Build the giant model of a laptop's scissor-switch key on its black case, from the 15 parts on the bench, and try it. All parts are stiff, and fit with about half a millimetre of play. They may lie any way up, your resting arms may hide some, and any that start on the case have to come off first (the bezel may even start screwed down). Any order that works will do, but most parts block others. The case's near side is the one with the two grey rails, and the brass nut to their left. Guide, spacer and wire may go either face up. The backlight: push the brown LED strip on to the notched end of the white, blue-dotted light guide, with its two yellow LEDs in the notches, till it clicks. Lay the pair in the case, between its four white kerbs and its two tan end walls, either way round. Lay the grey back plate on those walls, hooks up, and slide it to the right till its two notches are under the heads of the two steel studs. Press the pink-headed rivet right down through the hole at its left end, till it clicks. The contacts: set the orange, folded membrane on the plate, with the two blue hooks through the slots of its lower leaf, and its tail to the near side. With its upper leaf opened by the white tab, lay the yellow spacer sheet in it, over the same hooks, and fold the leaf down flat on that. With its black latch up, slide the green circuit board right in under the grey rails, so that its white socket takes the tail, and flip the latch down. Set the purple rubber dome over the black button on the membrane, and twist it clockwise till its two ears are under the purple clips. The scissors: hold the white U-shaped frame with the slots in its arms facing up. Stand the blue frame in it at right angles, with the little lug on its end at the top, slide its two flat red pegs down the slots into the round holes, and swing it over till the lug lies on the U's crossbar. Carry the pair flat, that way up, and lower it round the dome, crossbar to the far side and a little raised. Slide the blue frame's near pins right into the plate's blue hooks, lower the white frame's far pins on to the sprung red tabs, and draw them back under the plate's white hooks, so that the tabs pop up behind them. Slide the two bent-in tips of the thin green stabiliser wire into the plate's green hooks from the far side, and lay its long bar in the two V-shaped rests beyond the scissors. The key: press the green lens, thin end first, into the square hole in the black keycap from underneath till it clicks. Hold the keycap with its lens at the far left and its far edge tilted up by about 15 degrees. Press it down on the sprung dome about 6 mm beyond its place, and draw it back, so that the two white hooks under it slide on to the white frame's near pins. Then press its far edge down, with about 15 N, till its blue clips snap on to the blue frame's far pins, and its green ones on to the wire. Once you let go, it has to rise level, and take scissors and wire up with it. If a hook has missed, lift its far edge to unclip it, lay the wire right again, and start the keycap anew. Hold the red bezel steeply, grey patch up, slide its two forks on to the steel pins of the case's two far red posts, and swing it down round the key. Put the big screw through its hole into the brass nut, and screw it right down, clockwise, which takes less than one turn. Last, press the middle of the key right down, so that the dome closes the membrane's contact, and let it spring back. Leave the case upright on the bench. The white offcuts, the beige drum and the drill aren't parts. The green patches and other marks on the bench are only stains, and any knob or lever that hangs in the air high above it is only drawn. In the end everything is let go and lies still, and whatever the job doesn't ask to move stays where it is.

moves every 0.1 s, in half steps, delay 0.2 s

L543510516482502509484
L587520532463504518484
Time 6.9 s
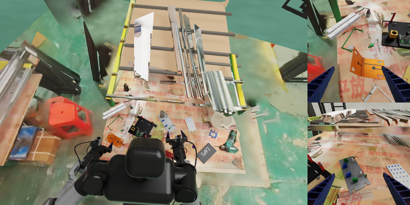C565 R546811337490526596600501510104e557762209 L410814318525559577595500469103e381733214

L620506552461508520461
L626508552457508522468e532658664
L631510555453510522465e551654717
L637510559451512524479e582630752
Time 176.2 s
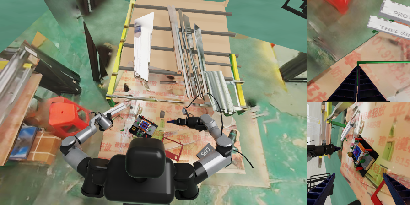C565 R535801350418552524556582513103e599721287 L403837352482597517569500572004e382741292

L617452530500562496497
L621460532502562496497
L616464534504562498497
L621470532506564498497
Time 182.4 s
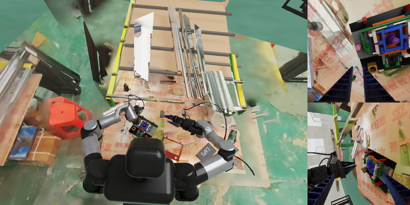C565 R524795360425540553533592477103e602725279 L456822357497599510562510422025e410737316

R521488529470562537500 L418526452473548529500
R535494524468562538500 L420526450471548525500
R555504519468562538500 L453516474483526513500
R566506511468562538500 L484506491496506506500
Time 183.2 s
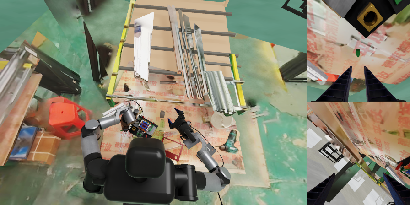C565 R541796368468544584449566445103e595752250 L438828345475597494525500403028e410736316

R608540455468562534500
R607538451470562535500
R603544437470560531500
R596540429475556529500
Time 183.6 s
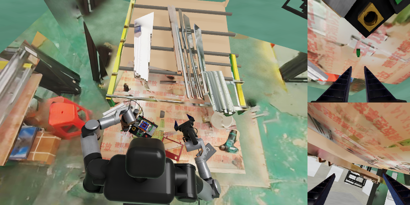C565 R563805360493560580413536465103e583762236 L438829345475597494524500403028e410736316

R594540421475554527500
R592540420475554525500
R584534414477552523500e469508478
R577532406477552521500e473506477
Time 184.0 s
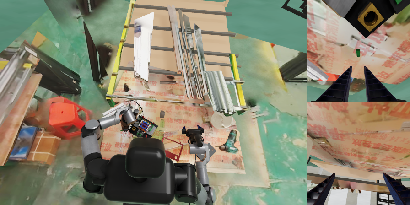C565 R583814345509575565401511501103e575765229 L438829345475597494524500403028e410736316

R575530400477552521500
R575528400477552519500
R569524395477552517500
R563518391477552515500
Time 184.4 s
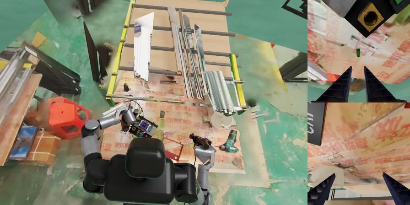C565 R599821325518587546407499538103e571766225 L438829345475597494524500403028e410736316

R562516389477554515500
R562516389475554515500
R535510436486530507500
R513500487498508502500
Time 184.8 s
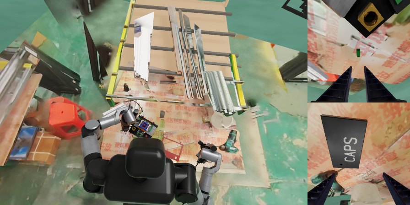C565 R612826302520596522430499571103e570765223 L438829345475597494524500403028e410736316

hold
hold
hold
hold
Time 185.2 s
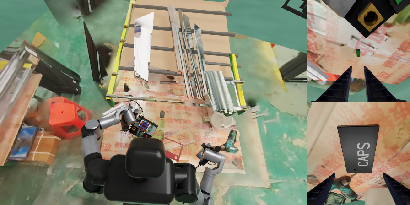C565 R615826297519597516436500577103e571765223 L438829345475597494524500403028e410736316

R502512502 L498512500
R502524504 L498524500
R502530502 L494530498
R502530502 L494530498
R502524502498498498500 L494526498
R502524502 L494526496
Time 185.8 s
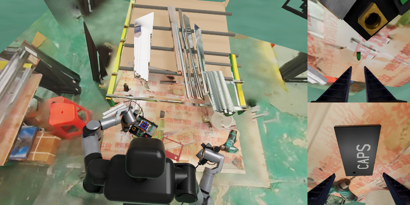C565 R616831297519597517436500577103e570766224 L437834345475597494524501403028e411739315

R502526504 L494528498
R502528502 L494528498
R502526502 L494526498
R500518502 L494518498
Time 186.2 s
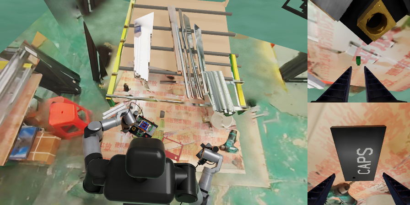C565 R617836298520597516436500576103e570767225 L436839345475597494524500403028e412741314

R500516502 L496516498
R502516502 L496518500
R502518500 L496520498
R500512502 L496514498
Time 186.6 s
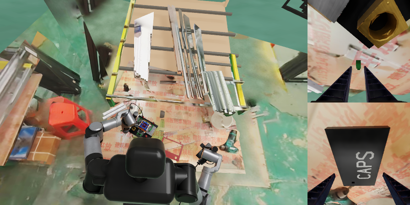C565 R617839298520597516436500577103e569767226 L436842345475597494524500403028e413743314

R500508502 L496508498
R500506502 L496506500
R500504500500500500474e506496496 L498504500500500498472
R500502500500498500474e508494496 L498502498500500498472
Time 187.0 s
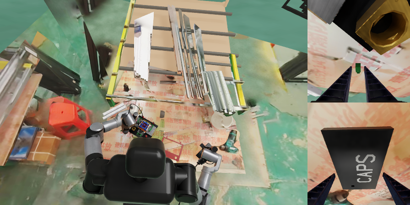C565 R617842299520597516436500577103e569767226 L435844345475597494524500403028e414744313

R500500498500498500485 L498502498500500500485
R500500498500500500488 L500502500500500500491
R500500498500500500488 L500500500500500500491
R500500498500500500488 L500500500500498500491
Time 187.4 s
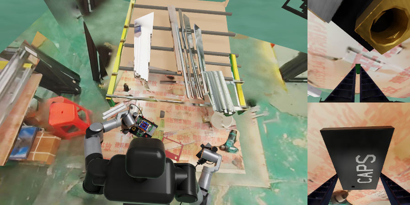C565 R617842299520597517435500576090e570767226 L435844345475597494524500403010e413744313

R500488498 L500488500
R500476498 L500476500
R502478500 L500478502
R502478500 L502480500
R500472500 L500474498
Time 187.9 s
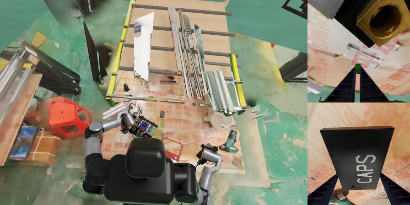C565 R617839299519597516435500576090e570766225 L435842345475597494525501403010e412742313

R502476502 L502478502
R502488502 L502490502
hold
hold
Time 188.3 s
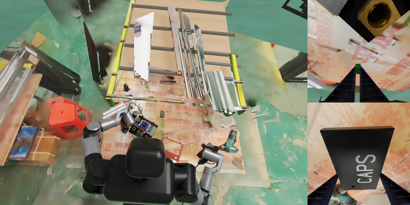C565 R617835299520597517435500576090e571766225 L435838345475597494524501403010e410740314

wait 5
R459488512506472502490
R419476524512446507490
R405470527516438505490
R409470528518438503490
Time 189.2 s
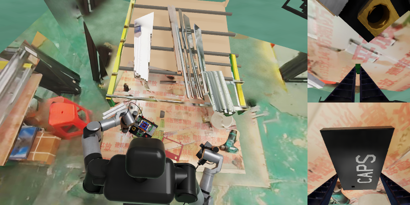C565 R611833301515596522425497566090e571764222 L435837345475597494525501403010e410740314

R407470527518438501490 L524484497503480484491
R407470527520440499490 L548468494506460468491
R403470527524442497490 L556460499504452462491
R405472527526442495490 L558462495500452460491
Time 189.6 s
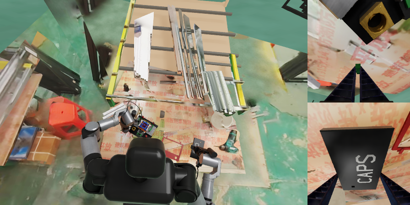C565 R592827307499592538404489524090e572758213 L438835344483598493535500406010e407739313

R405472527528442493490 L558460497498452462491
R405470527530444491490 L556460495494454462491
R403470527533448490490 L558460495492454462491
R403470527537450488490 L554462495488452463491
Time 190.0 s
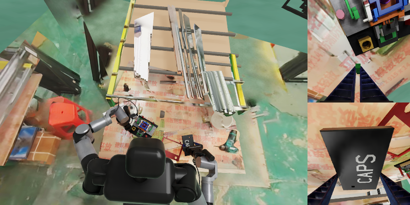C565 R569819314481582554404495473090e573753208 L453825343519598492567481428010e397738308

R401470527539450488490 L556462495484454463491
R403472527539452486490 L554462497482456463491
R405472527541454484490 L554460497478458463491
R403470527543456484490 L554460497474458463491e492534468
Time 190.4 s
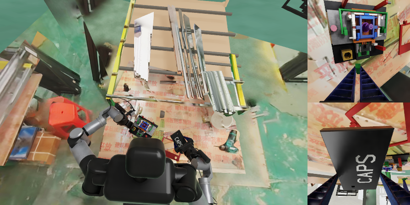C565 R551813320468569565418514444090e575752207 L463818342544590492578458454010e391740303

R403470527545460482490 L552462499472460463491e498538468
R402470529545462480490 L554462495468462460491
R402472529547466480490 L552462497466466462491
R402470529551468480490e516524547 L552464497464468462491
